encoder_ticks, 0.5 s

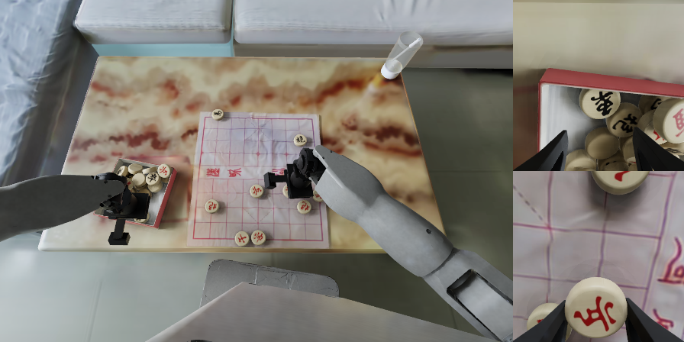R joints -21 -28 57 95 43 -37 79, 416 -12 46, -7 14 -99, 97 23 -3, 45. L joints 30 84 -83 -114 -62 -26 48, 270 444 75, -2 15 -99, -14 98 15, 52. Torso joints -485. Base. Head 8 68. Camera 154 66 822, 37 5 -93, 15 -99 0
1807,1734,2697,3129,2538,1628,2943,45,2387,3006,1108,746,1337,1748,2597,52,-485,0,0,2048,2139,2825

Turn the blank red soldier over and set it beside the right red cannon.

1816,1739,2687,3129,2552,1634,2951,39,2383,2996,1104,761,1330,1751,2590,52,-485,0,0,2048,2139,2825
